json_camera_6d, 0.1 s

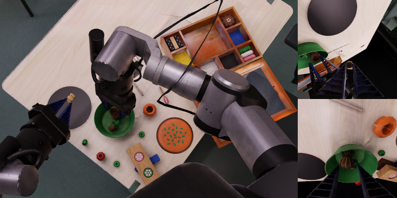R -99 38 1078, -7 46 89, 83 52 -20, 44. L -225 12 1004, 26 -56 79, -61 -73 -31, 17. Camera 1105, 0 -27 -96
{"right": {"position": [-0.099, 0.038, 1.078], "rotation": [0.550, -0.723, 0.418, 0.832, 0.517, -0.200], "gripper": 0.044}, "left": {"position": [-0.225, 0.012, 1.004], "rotation": [-0.747, 0.400, 0.530, -0.612, -0.726, -0.314], "gripper": 0.017}}

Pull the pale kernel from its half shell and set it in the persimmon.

{"right": {"position": [-0.101, 0.038, 1.077], "rotation": [0.549, -0.724, 0.419, 0.833, 0.516, -0.199], "gripper": 0.049}, "left": {"position": [-0.227, 0.012, 1.003], "rotation": [-0.747, 0.400, 0.531, -0.613, -0.724, -0.317], "gripper": 0.000}}
